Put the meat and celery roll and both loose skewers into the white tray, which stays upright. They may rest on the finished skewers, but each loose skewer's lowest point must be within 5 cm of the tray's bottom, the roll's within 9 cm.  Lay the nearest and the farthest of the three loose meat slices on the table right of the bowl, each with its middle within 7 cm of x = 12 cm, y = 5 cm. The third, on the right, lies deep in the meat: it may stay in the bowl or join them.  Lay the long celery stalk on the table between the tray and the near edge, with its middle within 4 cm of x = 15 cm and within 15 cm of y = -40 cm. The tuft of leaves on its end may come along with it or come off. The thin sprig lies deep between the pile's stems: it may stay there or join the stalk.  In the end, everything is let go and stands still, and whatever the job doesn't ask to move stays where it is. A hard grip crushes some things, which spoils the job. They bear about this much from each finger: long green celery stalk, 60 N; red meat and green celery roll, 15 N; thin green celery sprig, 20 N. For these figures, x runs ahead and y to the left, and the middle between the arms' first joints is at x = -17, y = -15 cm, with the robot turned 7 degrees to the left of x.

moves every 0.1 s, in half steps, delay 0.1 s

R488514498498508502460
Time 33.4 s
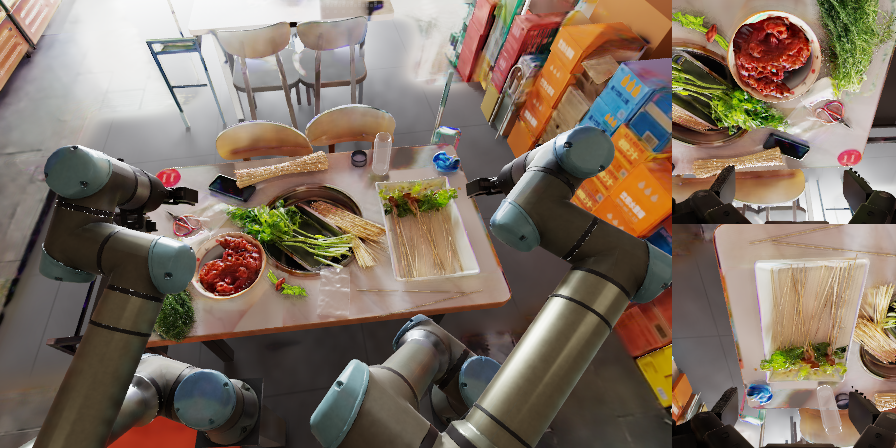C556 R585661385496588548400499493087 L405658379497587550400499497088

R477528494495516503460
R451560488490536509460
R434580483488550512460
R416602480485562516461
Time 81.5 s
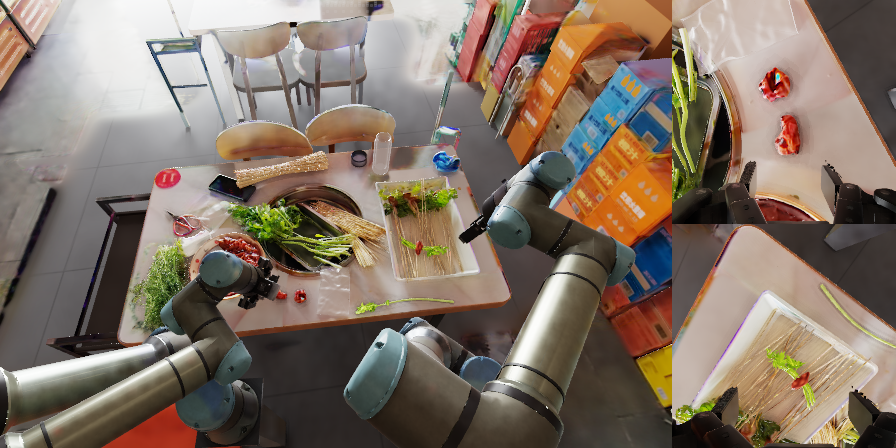C556 R586700383483597520424500435087 L442731361507596528456528415069

L410388540491538533519
L408390540491538533506
L415396539491536533500
L417400535491534531500
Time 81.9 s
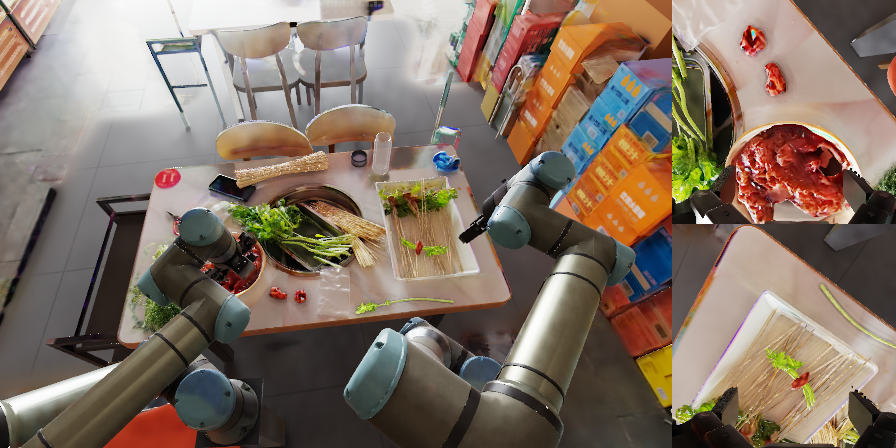C556 R586700383483597520424500435087 L425711369492597522433511427088

L439424527492524523500
L454446519493518515500
L480478509497508508500
L491490505
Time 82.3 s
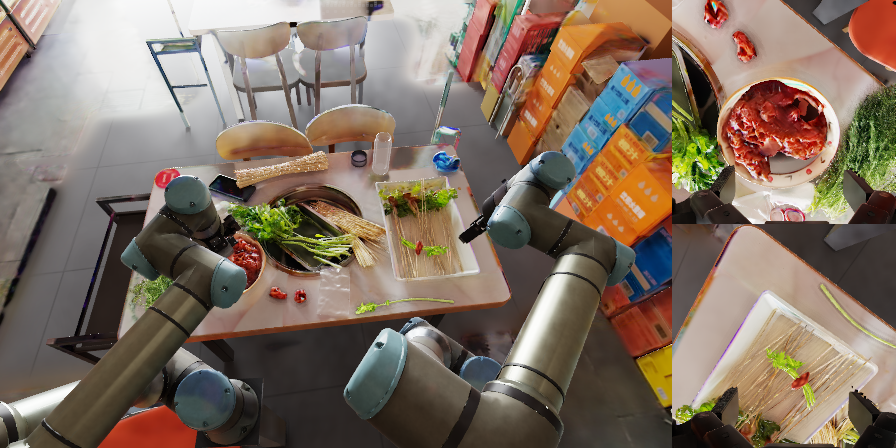C556 R586700383483597520424500435087 L416700373484597520423500436088

hold
hold
hold
hold
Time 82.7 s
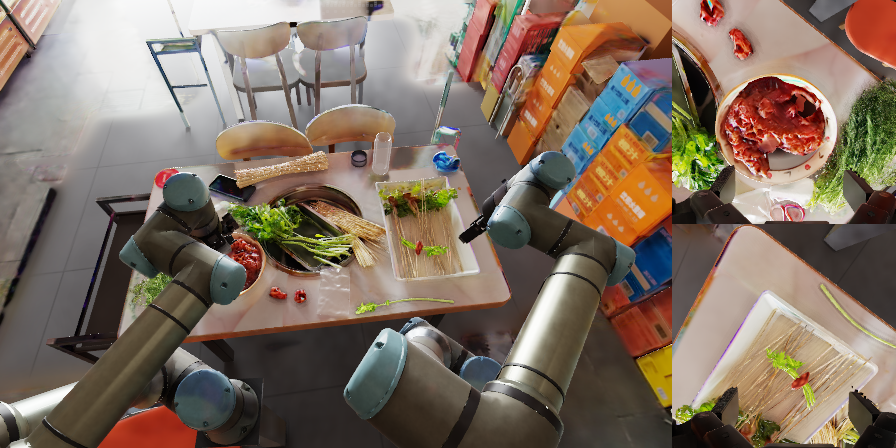C556 R586700383483597520424500435087 L416700373484597520423500436088

hold
hold
hold
hold
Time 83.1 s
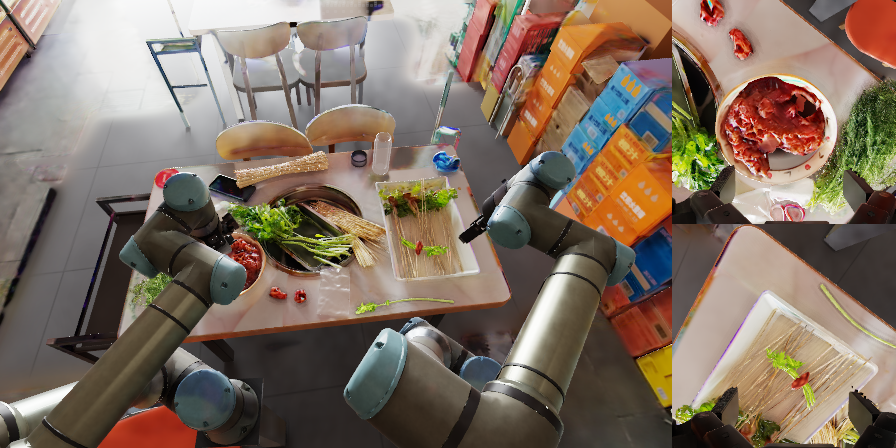C556 R586700383483597520424500435087 L416700373484597520423500436088

hold
hold
hold
hold
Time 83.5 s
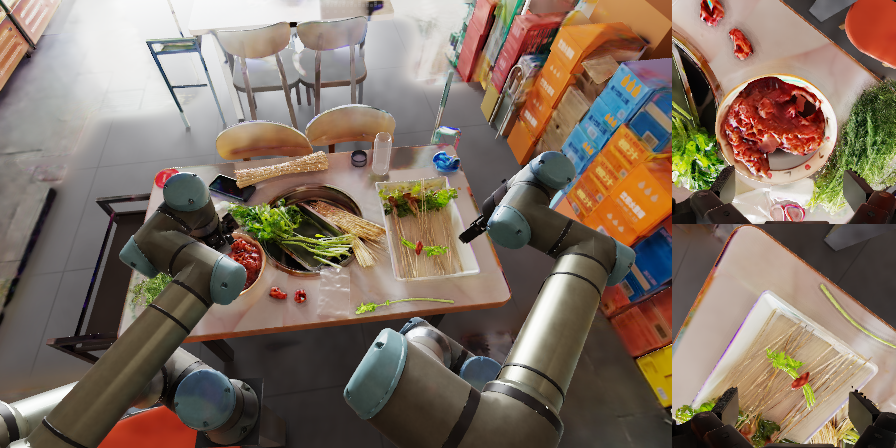C556 R586700383483597520424500435087 L416700373484597520423500436088

done
